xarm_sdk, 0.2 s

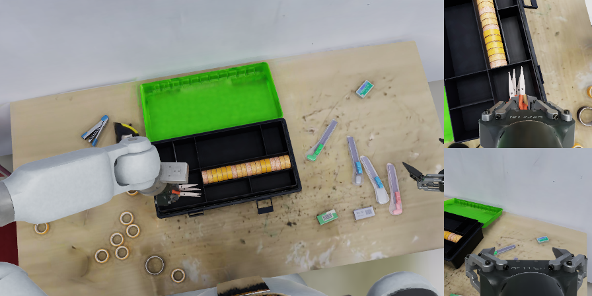R 301 -468 255, 76 30 -57, 36 -93 -2, 102. L 338 93 111, -5 -20 -98, -97 23 0, 17. Camera 95 28 1340, 26 -5 -96, -19 -98 0
right.set_servo_cartesian([301.1, -467.8, 255.2, -178.2, -55.2, 19.6])
right.set_gripper_position(850)
left.set_servo_cartesian([337.7, 93.2, 111.0, 179.8, -11.9, -103.2])
left.set_gripper_position(138)

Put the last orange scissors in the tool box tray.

left.set_servo_cartesian([339.6, 92.2, 108.9, 180.0, -11.9, -103.4])
left.set_gripper_position(0)
